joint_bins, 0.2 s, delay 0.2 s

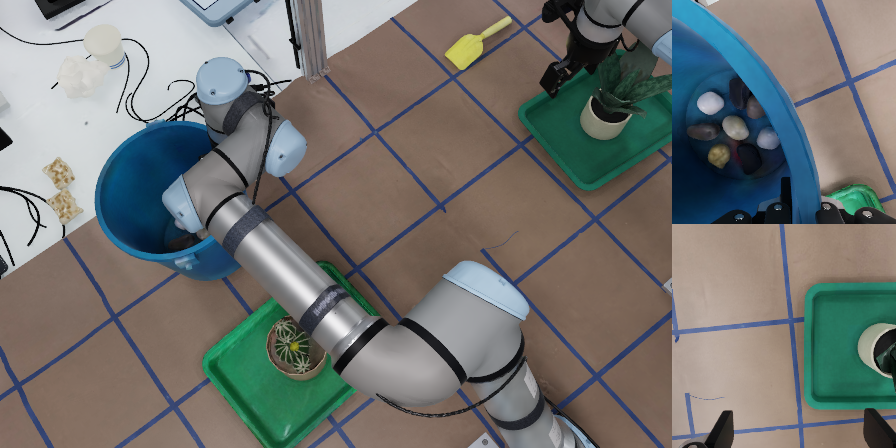R joints 91 -90 91 -93 -90 6, 506 -238 326, 2 -1 -100, -9 -100 1, 88. L joints -83 -126 -51 -90 94 30, 763 352 277, 4 8 -100, -40 -91 -9, 12. Camera 158 520 1454, 32 -20 -93, -61 -79 -4

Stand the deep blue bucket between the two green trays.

128 128 128 128 128 128 255 125 130 125 129 128 130 1
